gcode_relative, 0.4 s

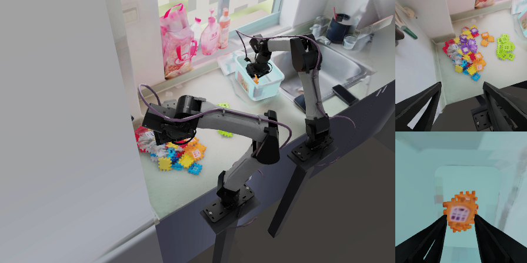R 474 -319 48, 24 -3 -97, -19 -98 -2, 47. L 219 328 297, 58 -18 -79, -30 -95 0, 72. Camera -376 655 1093, 52 -38 -76, -58 -81 1

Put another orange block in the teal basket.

T1 G91 G1 X-0.6 Y0.1 Z-0.9 A0.2 B0.2 C0.0 S3.0
T2 G91 G1 X0.0 Y0.0 Z0.0 A0.0 B0.0 C0.0 S71.6
